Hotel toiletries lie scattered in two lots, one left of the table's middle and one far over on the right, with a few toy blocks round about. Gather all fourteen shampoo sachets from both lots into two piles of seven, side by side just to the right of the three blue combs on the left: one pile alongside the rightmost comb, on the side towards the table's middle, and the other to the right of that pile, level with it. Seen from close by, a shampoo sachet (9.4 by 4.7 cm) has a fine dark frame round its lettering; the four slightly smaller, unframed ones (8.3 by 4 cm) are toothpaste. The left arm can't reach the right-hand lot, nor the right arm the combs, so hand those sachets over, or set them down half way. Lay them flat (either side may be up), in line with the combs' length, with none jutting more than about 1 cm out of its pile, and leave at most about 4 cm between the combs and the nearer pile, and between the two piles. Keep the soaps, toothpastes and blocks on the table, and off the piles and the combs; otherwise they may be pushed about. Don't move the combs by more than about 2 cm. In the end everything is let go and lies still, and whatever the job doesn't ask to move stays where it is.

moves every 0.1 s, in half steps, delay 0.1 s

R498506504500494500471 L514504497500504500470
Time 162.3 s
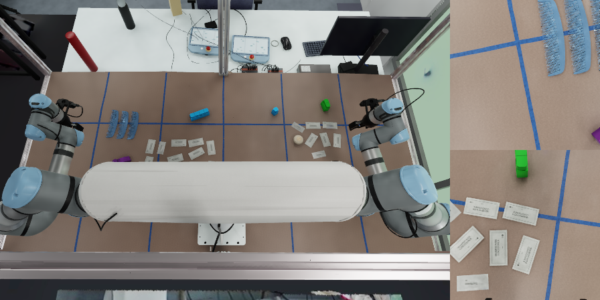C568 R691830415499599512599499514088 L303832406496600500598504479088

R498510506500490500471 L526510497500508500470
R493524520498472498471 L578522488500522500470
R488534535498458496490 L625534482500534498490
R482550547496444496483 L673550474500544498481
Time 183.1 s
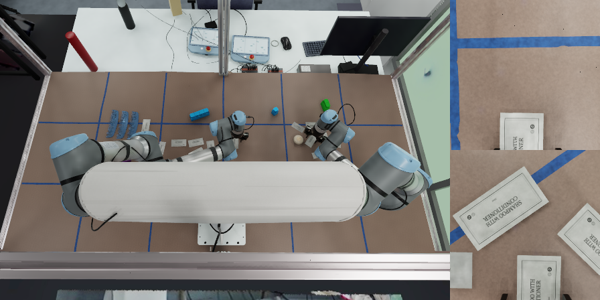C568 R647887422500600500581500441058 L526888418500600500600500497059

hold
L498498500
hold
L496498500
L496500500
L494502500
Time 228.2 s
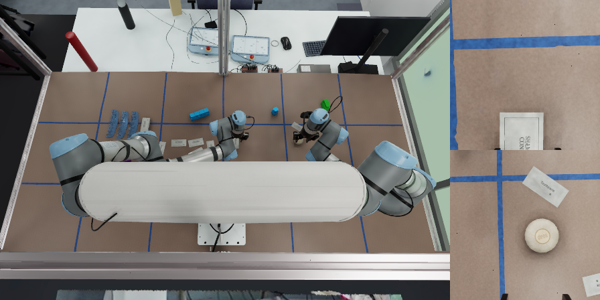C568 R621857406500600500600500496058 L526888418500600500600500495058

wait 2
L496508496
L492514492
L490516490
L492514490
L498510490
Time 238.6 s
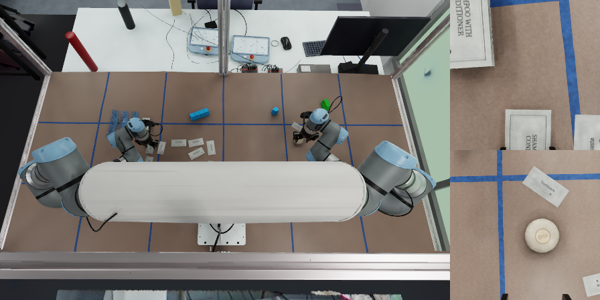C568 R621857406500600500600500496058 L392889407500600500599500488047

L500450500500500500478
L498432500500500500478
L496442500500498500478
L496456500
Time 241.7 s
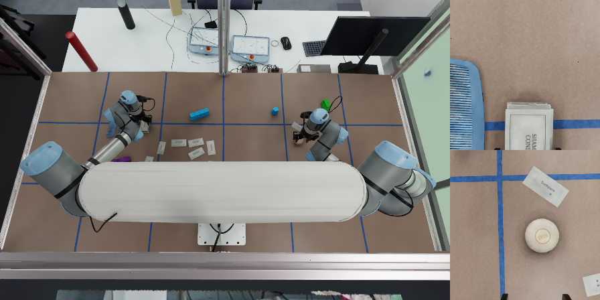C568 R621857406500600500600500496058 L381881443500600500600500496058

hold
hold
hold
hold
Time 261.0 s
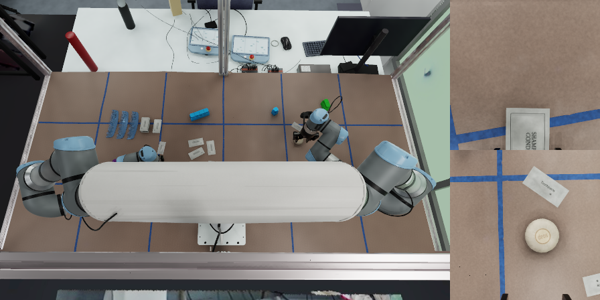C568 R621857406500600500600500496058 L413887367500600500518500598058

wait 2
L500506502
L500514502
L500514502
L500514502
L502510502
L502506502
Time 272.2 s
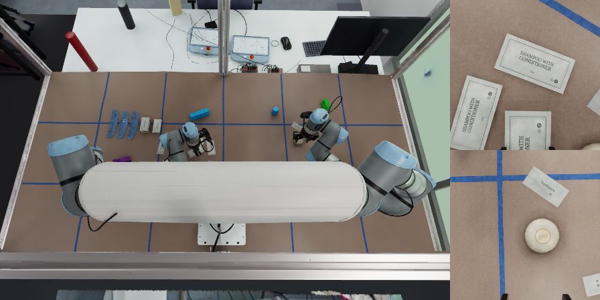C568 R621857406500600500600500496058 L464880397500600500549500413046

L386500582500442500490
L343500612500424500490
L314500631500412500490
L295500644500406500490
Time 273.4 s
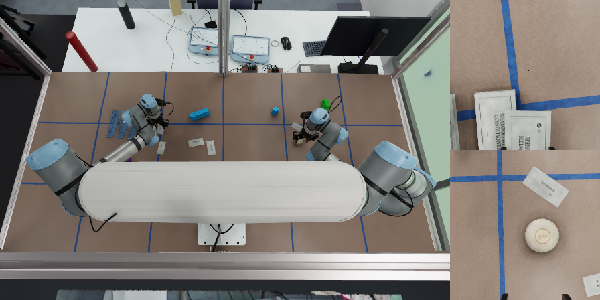C568 R621857406500600500600500496058 L406882439500600500599500489046

L469520524500488500490
L487518513
L494514508
L500510504500500500514
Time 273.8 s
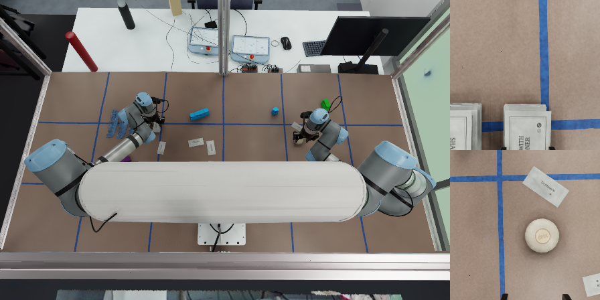C568 R621857406500600500600500496058 L400884442500600500600500496046

L502506504500500500513
L502504502500500500513
L504502502500500500513
L504500500500500500511
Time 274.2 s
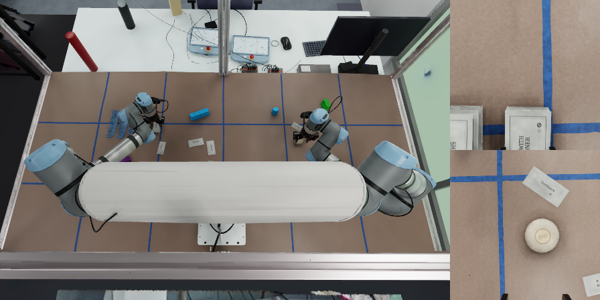C568 R621857406500600500600500496058 L399885443500600500600500497053

L504500500
L504500500
hold
hold
hold
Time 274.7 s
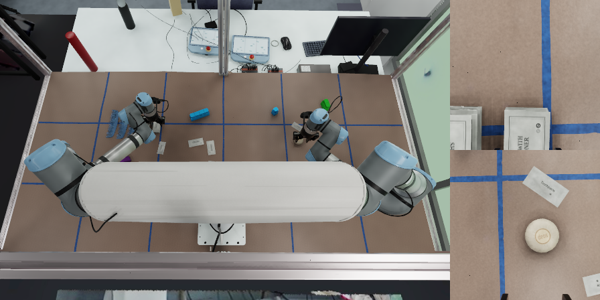C568 R621857406500600500600500496058 L400885443500600500600500497058

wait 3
L500486500
L500470500
L512466495500510498500
L520464491500518498500
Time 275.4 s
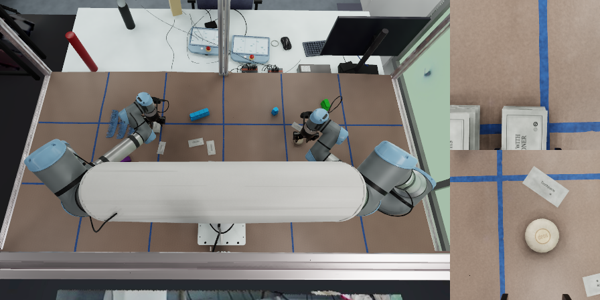C568 R621857406500600500600500496058 L401884442500600500600500496058

L563474471500546500500
L606482453500572500500
L649492431500596500500
L682494419500612500500
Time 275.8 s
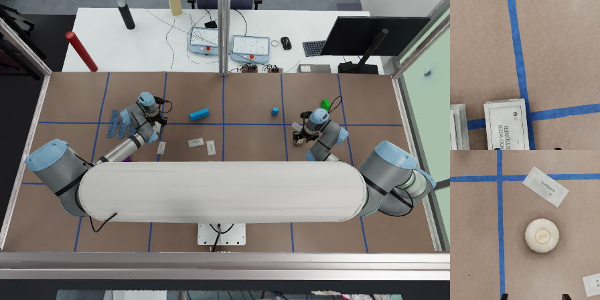C568 R621857406500600500600500496058 L407881440500600500598500481058

L700496412500620500500
L708498408500624500500
L712502406500626498500
L712506404500626498500
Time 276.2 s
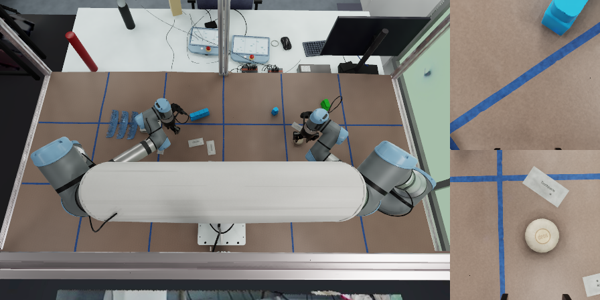C568 R621857406500600500600500496058 L430881430499600500578500437058

L694520413500614498500
L676534419500602500500
L633540440500574500500
L594544455500550500500
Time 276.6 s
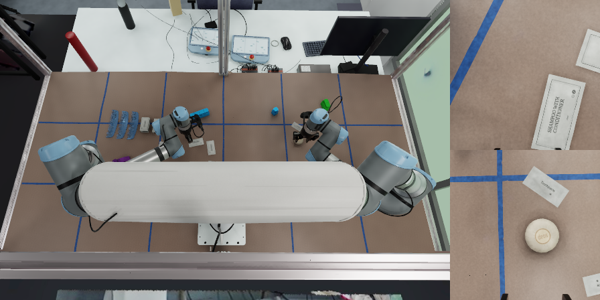C568 R621857406500600500600500496058 L453882419500600500539500408058

L557534473500528500500
L533522484500514500500
L518514493500508500500
L508506498
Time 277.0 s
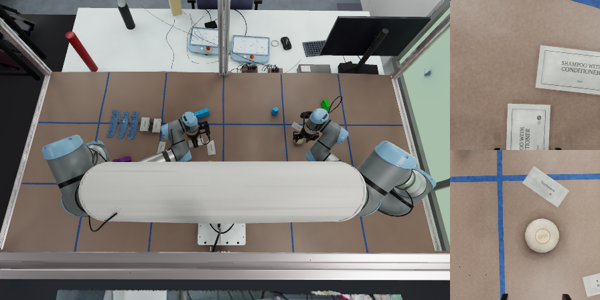C568 R621857406500600500600500496058 L462887415500600500525500403058

L504504500
hold
hold
hold
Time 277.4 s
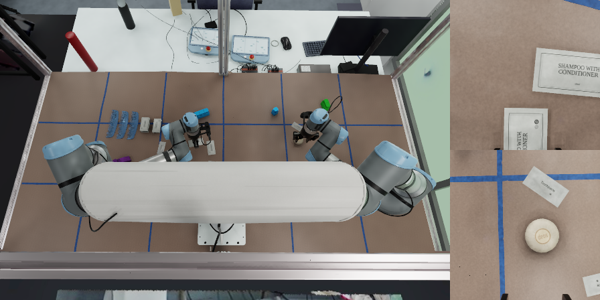C568 R621857406500600500600500496058 L463887415500600499523500403058

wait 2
L500506502
L498514504
L498514504
L498512502
L500508502
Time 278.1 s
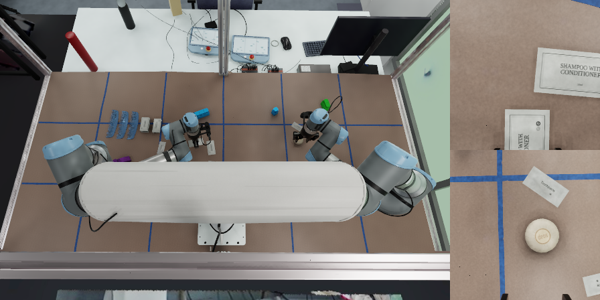C568 R621857406500600500600500496058 L463889415500600500523500403058

L500504500
L500502500500500500480
L500498500500500500480
L500498500500500500474
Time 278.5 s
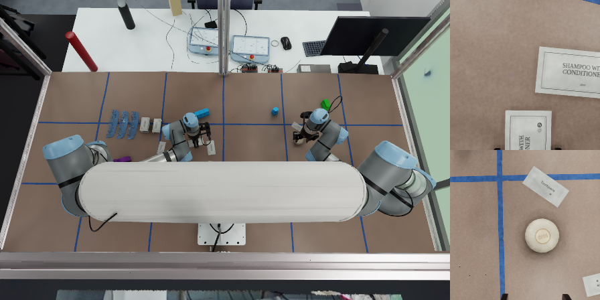C568 R621857406500600500600500496058 L463890415500600500523500403058

L500496500500500500474
L500484498500500500480
L500472498500500500482
L500450498500500500478
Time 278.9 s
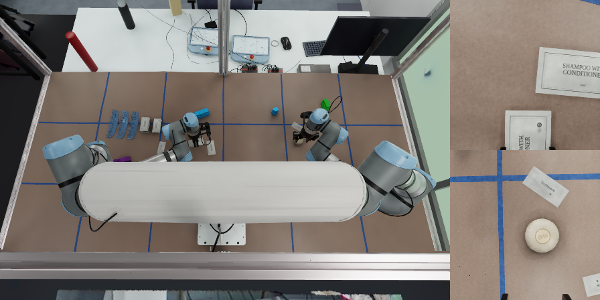C568 R621857406500600500600500496058 L463889415500600500523500403046

L498434500500500500478
L494442502500500500478
L494458502
L494474502
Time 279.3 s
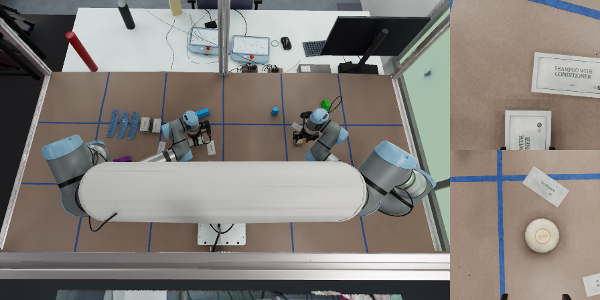C568 R621857406500600500600500496058 L463883415500600500523500403046

L494486502
L496492502
L496496502
L496498502
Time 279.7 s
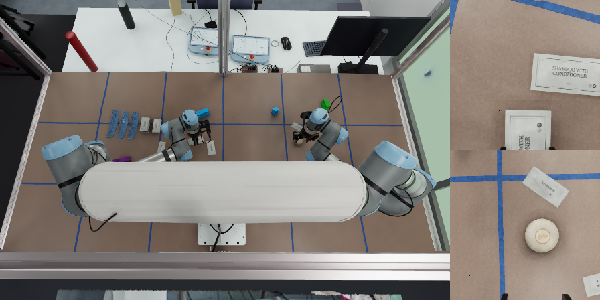C568 R621857406500600500600500496058 L463881415500600500523500403046

L496500502
hold
hold
hold
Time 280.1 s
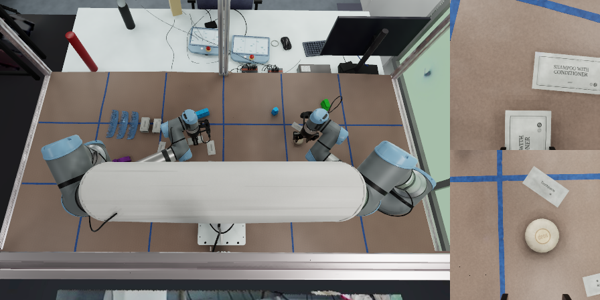C568 R621857406500600500600500496058 L463880415500600500523500403046

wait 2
L490500504500492500490
L479500511500482500490
L431500529500454500490
L388500549500426500490
L347500565500404500490
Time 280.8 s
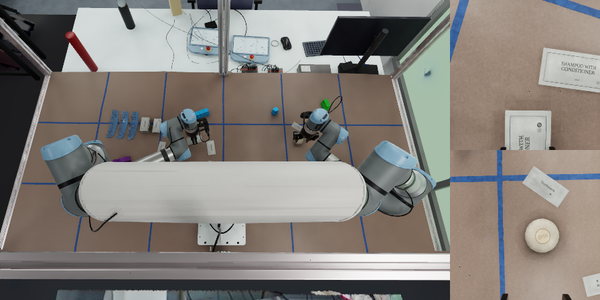C568 R621857406500600500600500496058 L460880417500600500530500405046

L318500579500388500490
L302500586500380500490
L292498588500376500490
L288500590500374500490
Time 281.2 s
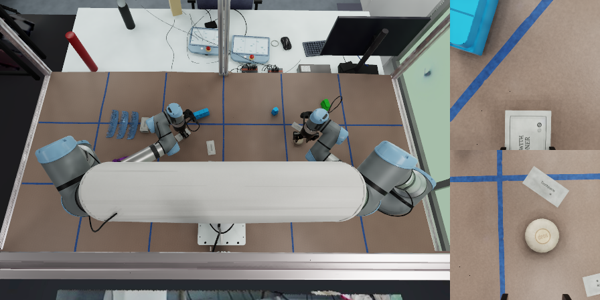C568 R621857406500600500600500496058 L440880425500600500568500426046

L286500590500372500490
L304504584500384500490
L321506575500396500490
L365510557500426500490
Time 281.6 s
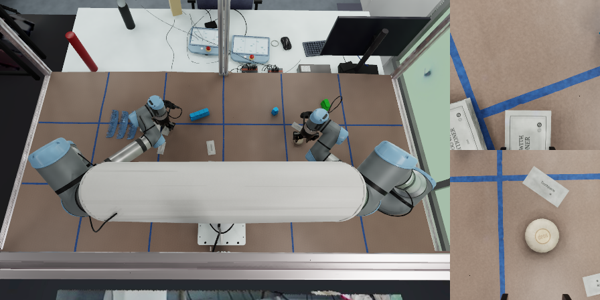C568 R621857406500600500600500496058 L415881436500600500595500469046

L404514539500450500490
L441516523500472500490
L467518514500486500490
L482516507500492500490
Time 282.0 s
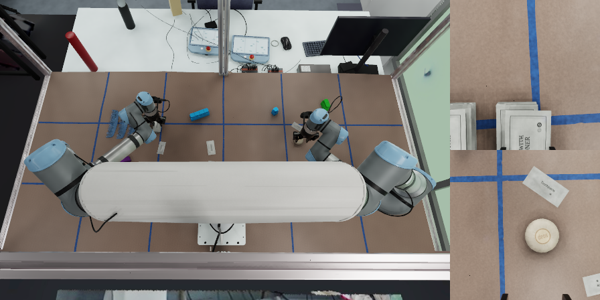C568 R621857406500600500600500496058 L402882442500600500600500494046

L492512502
L496508502500498500514
L500506500500500500512
L500504500500500500512
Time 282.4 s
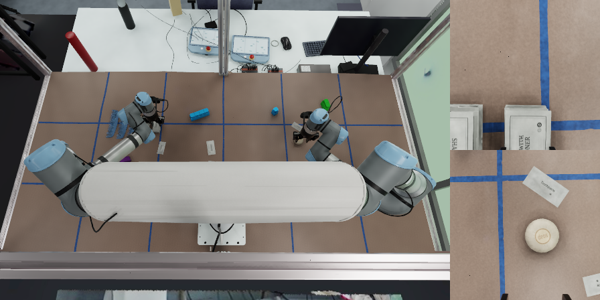C568 R621857406500600500600500496058 L400884442500600500600500496046

L502502500500500500512
L502502500500500500511
hold
hold
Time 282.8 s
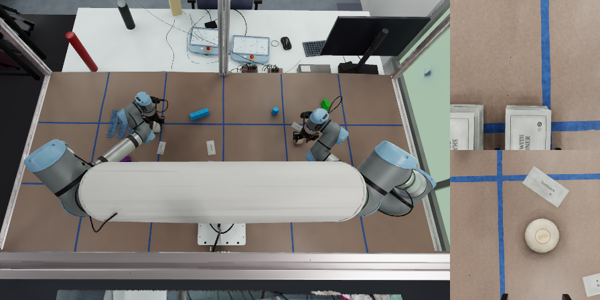C568 R621857406500600500600500496058 L400884443500600500600500496058

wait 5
L500488500
L500478500
L505474488500490500500
L511472477500482500500
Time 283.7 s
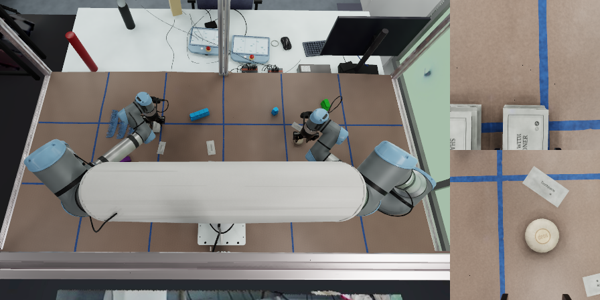C568 R621857406500600500600500496058 L400883442500600500600500496058

L533480432500452500500
L557486391500426500500
L583494350500404500500
L600496321500388500500
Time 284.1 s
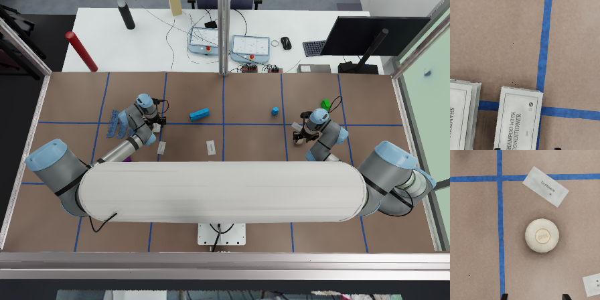C568 R621857406500600500600500496058 L404881436500600500599500513058

L609498305500378500500
L612498294500374500500
L614498290500372500500
L614496288500372500500
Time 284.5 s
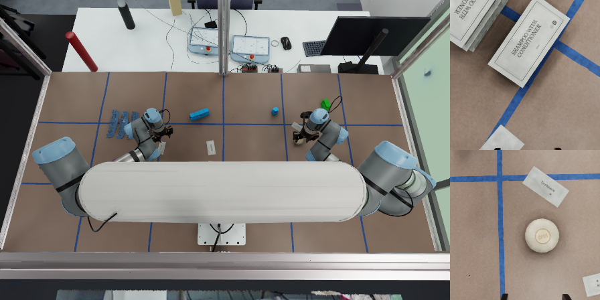C568 R621857406500600500600500496058 L417881414500600500582500558058

L614500288500372500500
L614504290498372500500
L605518309498386500500
L596532325498400500500
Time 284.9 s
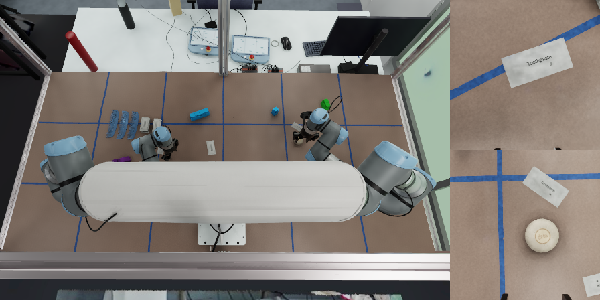C568 R621857406500600500600500496058 L431881389500600500541500591058

L570538368500428500500
L550542406500452500500
L529532443500474500500
L514522467500486500500
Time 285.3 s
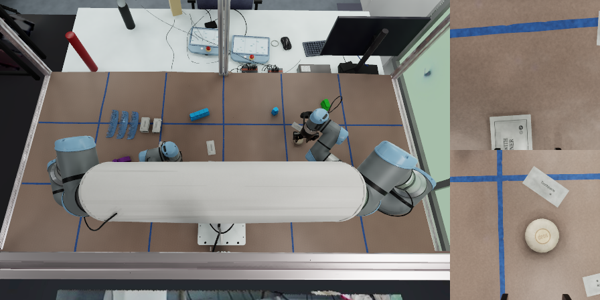C568 R621857406500600500600500496058 L441885371500600500508500600058

L505514484500494500500
L502506492
L500502498
hold
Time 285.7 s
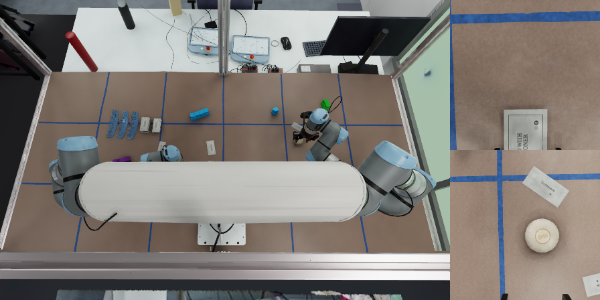C568 R621857406500600500600500496058 L443887368500600500504500600058

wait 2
L500508498500498502500
L500516498
L502516498
L504512498
L504508500
